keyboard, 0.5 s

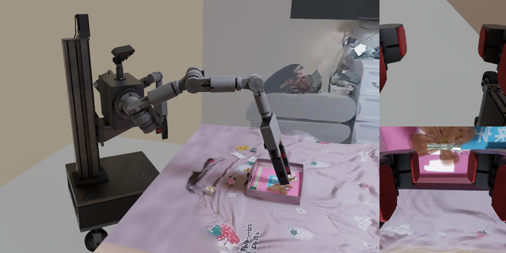R 435 793 1506, 34 94 -9, 31 -2 95, 78. L -212 1019 2615, 2 100 -1, 38 -1 -92, 106. Base. Head -52 38. Camera 859, 0 34 94, 100 0 0

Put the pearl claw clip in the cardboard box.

R> d2 r41 l2 z28 B 0 0 -0.1
